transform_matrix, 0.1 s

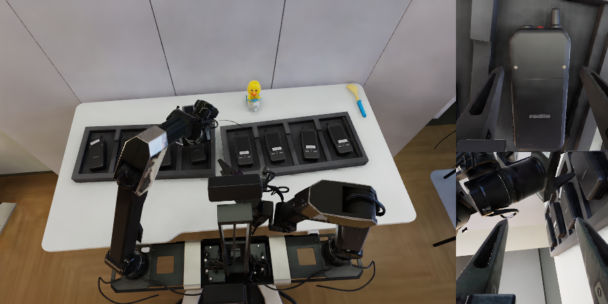R 217 24 148, 86 48 -14, -12 -7 -99, 60. L 388 117 49, 43 6 -90, 15 -99 0, 71. Camera -161 11 890, 50 -1 -86, -5 -100 -2
right matrix: 0.489 -0.123 0.864 0.217 -0.872 -0.069 0.484 0.024 -0.001 -0.990 -0.141 0.148; gripper: 0.060
left matrix: 0.893 0.146 0.426 0.388 0.132 -0.989 0.063 0.117 0.430 0.000 -0.903 0.049; gripper: 0.071

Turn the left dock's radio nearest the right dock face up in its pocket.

right matrix: 0.489 -0.124 0.864 0.217 -0.872 -0.068 0.484 0.024 -0.001 -0.990 -0.141 0.148
left matrix: 0.897 0.145 0.417 0.392 0.128 -0.989 0.069 0.120 0.423 -0.009 -0.906 0.033; gripper: 0.068
